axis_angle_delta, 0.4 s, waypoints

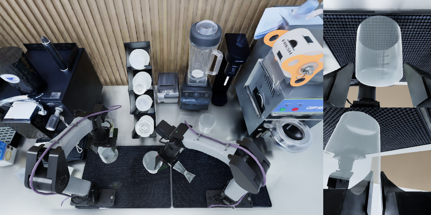R 112 8 121, -27 37 -89, -64 -76 -12, 12. L 205 277 84, -2 0 -100, 3 -100 0, 87. Camera -96 -33 920, 55 3 -83, 1 -100 -3

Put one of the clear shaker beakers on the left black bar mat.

right position: 0.2 0.1 -0.3; rotation: -0.50 -0.81 -0.31 1.1; gripper: 0.0
left position: 0.0 0.0 0.0; rotation: 0.35 0.89 0.30 0.1
